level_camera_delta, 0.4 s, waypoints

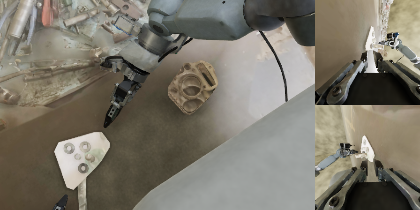R -114 1138 135, -48 45 -75, 24 89 38, 17. L -210 1139 -42, 38 39 84, 16 -92 36, 17. Camera 1178, 0 99 15, 100 0 0

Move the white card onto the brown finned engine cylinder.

R490523492500501500501 L502521512501499499499
